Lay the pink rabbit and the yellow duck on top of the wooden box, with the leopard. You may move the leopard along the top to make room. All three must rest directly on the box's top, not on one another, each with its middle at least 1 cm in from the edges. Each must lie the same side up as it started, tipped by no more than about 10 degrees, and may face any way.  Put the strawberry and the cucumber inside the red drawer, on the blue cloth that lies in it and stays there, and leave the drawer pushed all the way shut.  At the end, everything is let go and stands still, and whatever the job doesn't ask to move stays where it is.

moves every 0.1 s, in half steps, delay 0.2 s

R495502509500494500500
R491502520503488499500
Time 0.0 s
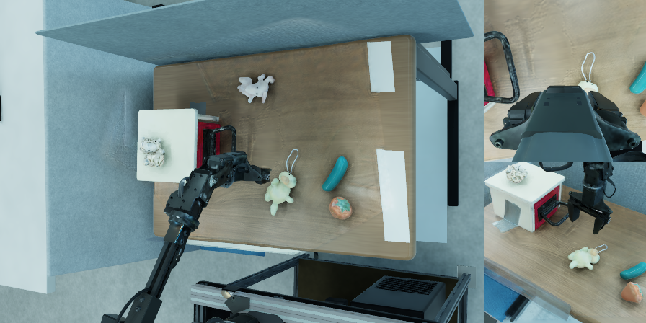C620 R387710244502600505401501516052

R484504534504476497500
R479506543504466497500
R476508548504460497500
R477510547501462498500
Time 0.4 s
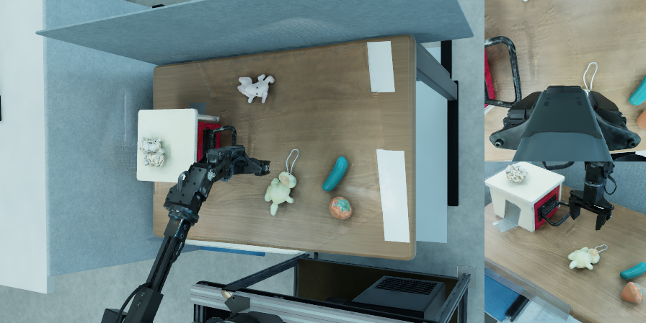C620 R386710248502600507400502505052

R476510548501462498500
R478510549502462496500
R476510548504462497500
R476510548504462497500
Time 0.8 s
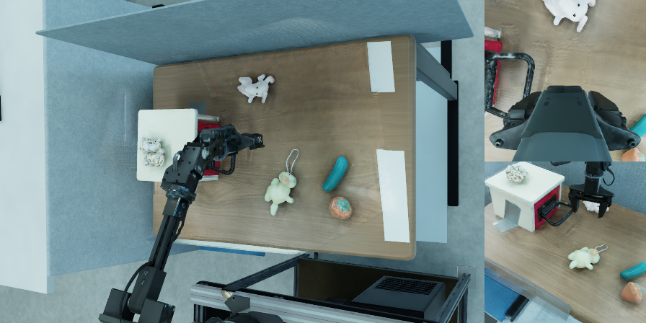C620 R382711258502599510403504477052

R477510547502464496500
R479512548502464496500
R478512549502462496500
R476510548502462496500
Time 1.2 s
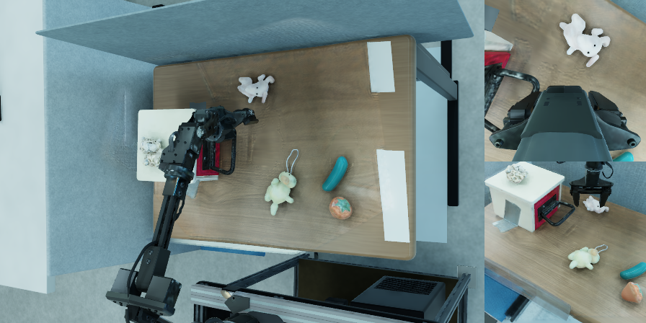C620 R378712268501599513412508452052

R477512547503464495500
R478510540503470495500
R483508527502478496500
R488508523501482498500
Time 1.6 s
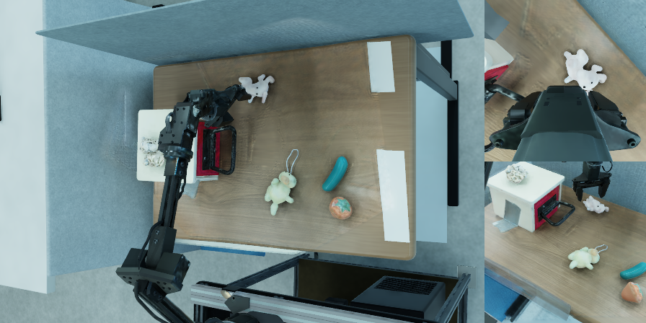C620 R375713277501599515428511432052

R490506522501482498500
R492506519501484498500
R491506513501490498500
R491504513501490498500
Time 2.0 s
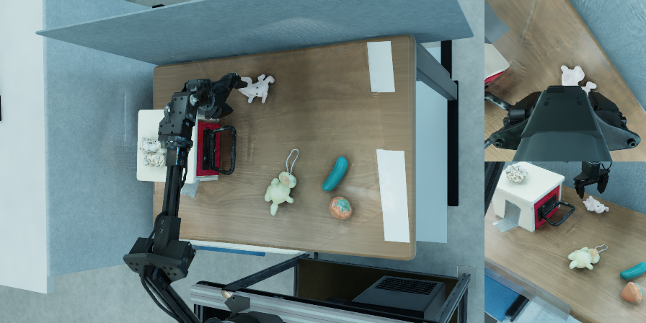C620 R373714282501599517438513423052

R491504513501488498500
R491504513501488498500
R494504511499490497500
R493504508501492498500
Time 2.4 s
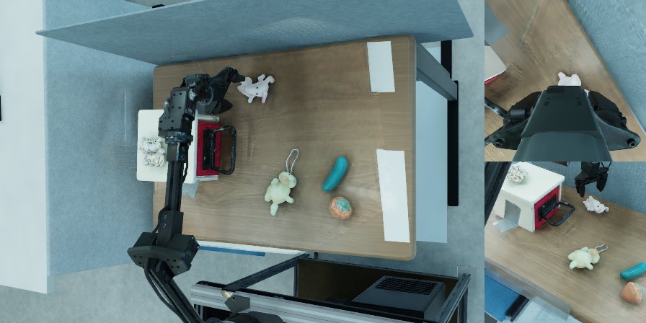C620 R372715284500598517443515419052

R494504506
R495502504
R496500503
hold
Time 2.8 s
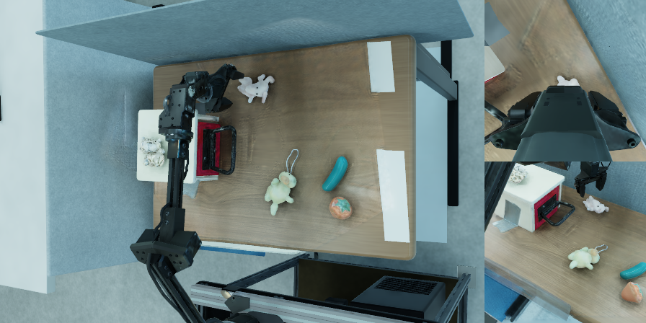C620 R372715286500598517446515417052

hold
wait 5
R502514505
R501526510
R505540512
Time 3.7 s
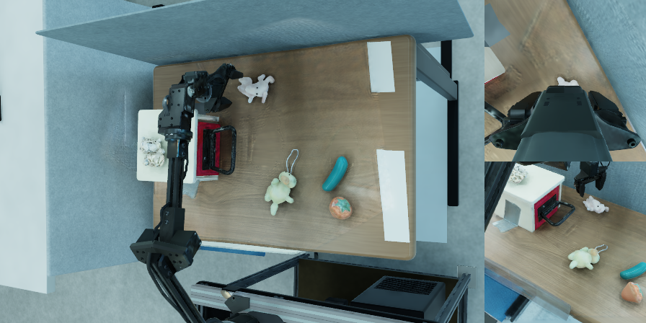C620 R371715286500598518447515417052

R506548515
R507542513
R506536510
R504522509
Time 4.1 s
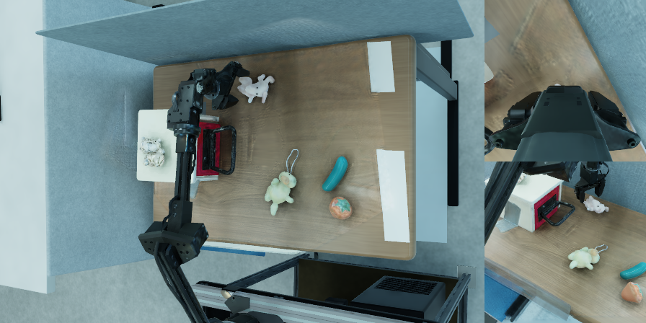C620 R371723288500599517447514416052

R503514506
R503506504500502500470
R505500503500502500470
R505498503500502500483
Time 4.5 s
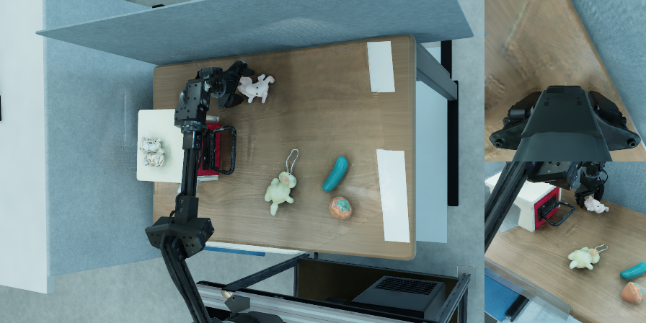C620 R371727289500599516448514416046

R505500503500502500494
R503500499500502500494
R504500497500502500494
R502486496500500500504
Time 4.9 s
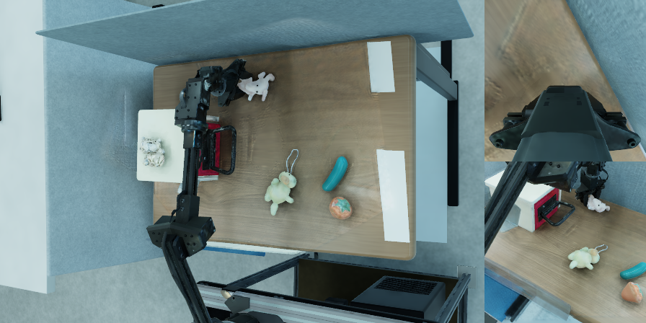C620 R371727290500598518448515416029

R501480489
R503456486
R503436481
R504434484
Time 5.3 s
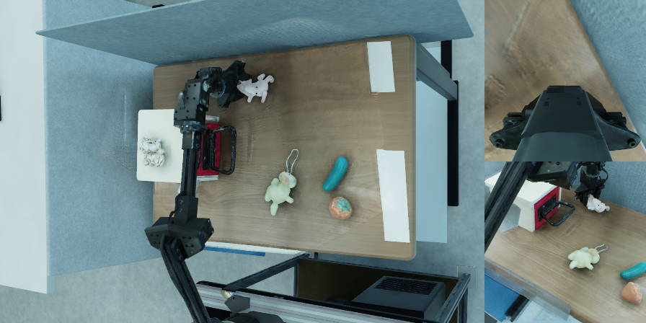C620 R371725288500599516448514416029

R505440487
R505468491
R505488496
R505498496
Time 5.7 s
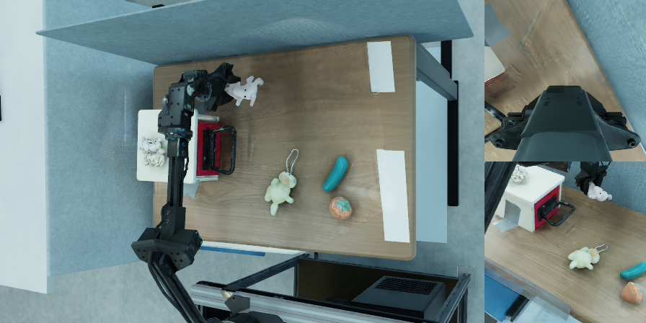C620 R371714286500598517448515416029

hold
R504498497
hold
hold
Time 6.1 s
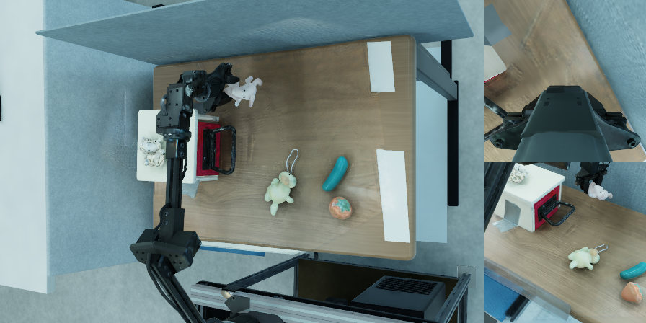C620 R371713286500599517448515416029

hold
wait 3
R484482500499504502500
R469464499499510502500
R447440492499518502500
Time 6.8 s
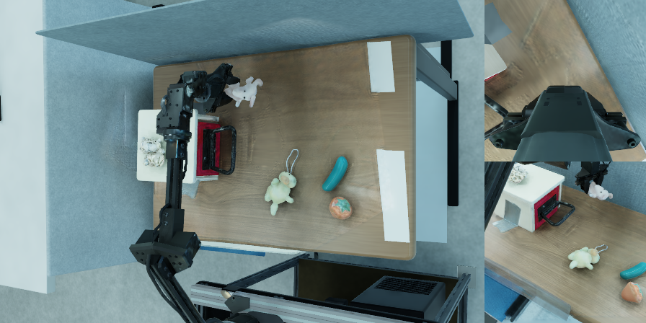C620 R372713285500599516447514416029

R427420483498522504500
R409420478500522504500
R406428476500524504500
R411458475499522502500
